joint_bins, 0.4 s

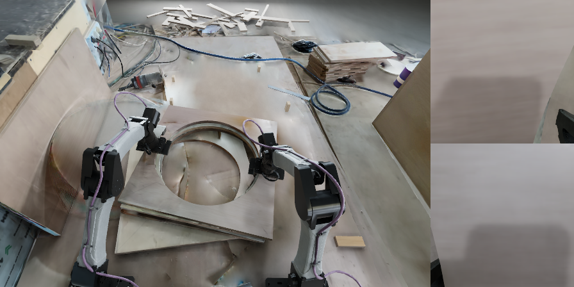R joints 9 115 77 -34 7 20, 431 -258 44, 31 -7 -95, -20 -98 1, 89. L joints -10 140 121 -56 0 0, 530 217 57, 27 -5 -96, -18 -98 0, 88. Camera -106 -36 886, 64 -1 -77, 1 -100 2

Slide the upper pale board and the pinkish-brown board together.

128 128 128 128 128 128 255 128 128 128 128 128 128 255
